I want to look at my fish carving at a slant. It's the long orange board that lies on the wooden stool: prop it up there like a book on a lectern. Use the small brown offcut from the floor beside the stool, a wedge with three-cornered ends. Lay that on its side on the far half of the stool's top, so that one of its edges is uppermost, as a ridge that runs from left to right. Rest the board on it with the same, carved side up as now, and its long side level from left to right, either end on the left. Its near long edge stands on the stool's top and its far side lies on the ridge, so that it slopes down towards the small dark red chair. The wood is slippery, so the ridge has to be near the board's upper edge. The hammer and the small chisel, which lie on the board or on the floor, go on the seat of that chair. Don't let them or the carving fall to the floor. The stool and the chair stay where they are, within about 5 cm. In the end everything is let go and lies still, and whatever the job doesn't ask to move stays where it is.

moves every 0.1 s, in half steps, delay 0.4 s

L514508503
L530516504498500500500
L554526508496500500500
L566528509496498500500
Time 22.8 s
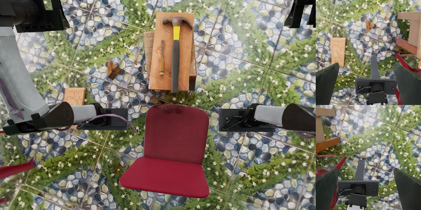C585 R591640318501589545600499499087 L412639320498587549600501502087

L554520506
L552520506500494500492
L558522508500494502492
L568528509498494502500
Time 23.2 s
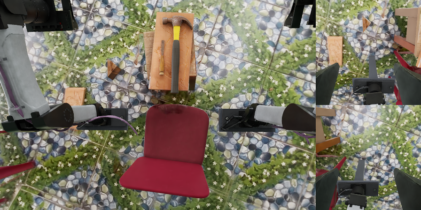C585 R591640318501589545600499499087 L419644321501589545600500498087

L548520507500492500500
L545526511498490500500
L555532514496492502500
L569540517494496502500
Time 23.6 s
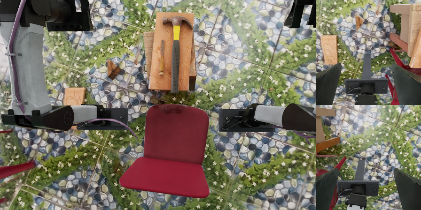C585 R591640318501589545600499499087 L429649322501591542600500497080

L549532513496494502500
L547530513496492500493
L555532514498494500493
L571540517496496500500
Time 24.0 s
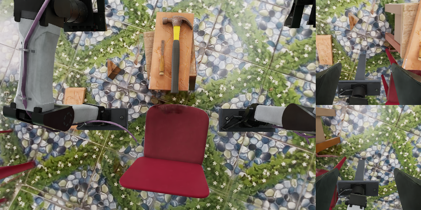C585 R591640318501589545600499499087 L439653324501591540600500497080

L551532512496496502500
L551532512496494502500
L557532514496494502500
L573538517496496500500
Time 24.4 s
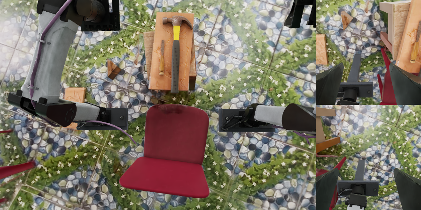C585 R591640318501589545600499499087 L449659325501593538600500497073

L555526518
L557518522502494498492
L562516524502494498492
L578524527500496498500
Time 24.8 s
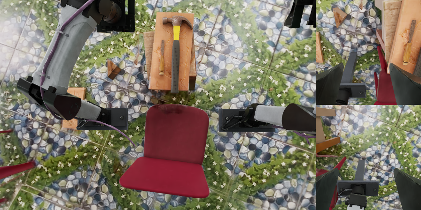C585 R591640318501589545600499499087 L459666326500595532600501496073

L560514524
L560512524504496496500
L568512527504496494500
L582522528502498496500
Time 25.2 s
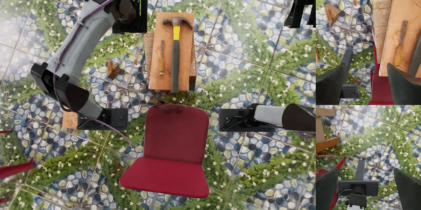C585 R591640318501589545600499499087 L466671327499596529600502496065

L565518522
L565518520502498496500
L571516523502498494500
L581522524500498496500
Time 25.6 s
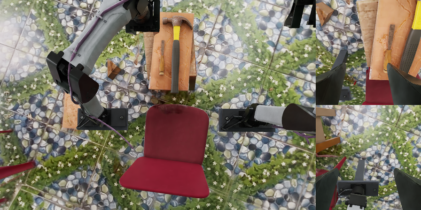C585 R591640318501589545600499499087 L478677329499597525600502496065

L563520514
L555516512498498496500
L551508514
L553508516500498494500
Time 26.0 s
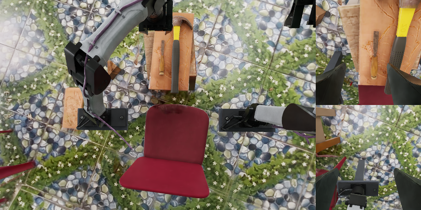C585 R591640318501589545600499499087 L488683331499597523600502496065

L549510509
L543510509
L532502506
L526498506
